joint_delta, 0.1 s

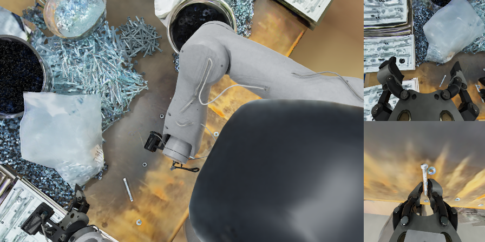R joints 11 -91 -60 -99 90 32 -6, 259 -61 16, 0 1 -100, 12 -99 -1, 11. L joints 88 -84 -94 -126 78 -7 -64, 462 255 256, 81 -9 -58, -12 -99 -1, 121. Camera 202 30 1071, 11 -18 -98, -86 -51 0

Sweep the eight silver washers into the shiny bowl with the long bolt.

R519544467471480477500494
